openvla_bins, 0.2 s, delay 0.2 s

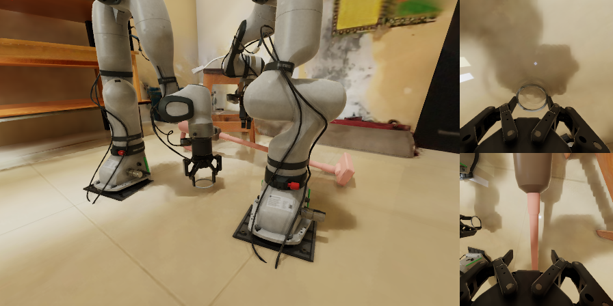R 83 -122 1069, -3 100 8, 36 -7 93, 89. L -97 114 796, 3 98 20, 91 -12 41, 76. Camera 415, 0 -94 -34

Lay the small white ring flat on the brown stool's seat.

128 128 128 128 128 128 255 129 96 149 133 118 128 189
